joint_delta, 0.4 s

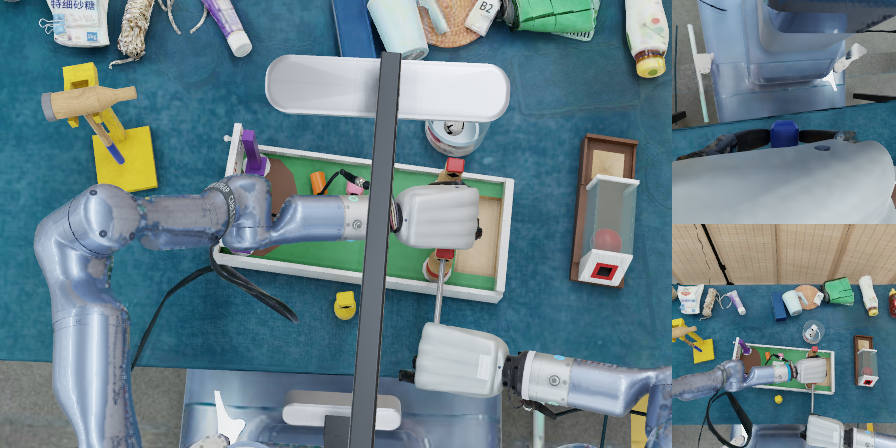R joints 44 -60 -16 -114 -127 58 -23, 155 -111 135, -16 20 -97, 8 98 19, 25, tips -6 96 115, -22 115 143, -25 79 89, -39 79 74, -58 82 68. L joints -79 -90 -14 -75 111 33 15, 369 -128 134, 15 -18 -97, -8 -98 17, 20, tips 3 97 118, 24 115 143, 24 77 86, 39 75 74, 56 75 66. Camera 32 7 1244, 28 2 -96, 6 -100 0

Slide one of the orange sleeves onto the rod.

R500500500500500500500475t500500500i500500500m500500500 L543500455427451444606480i500500500
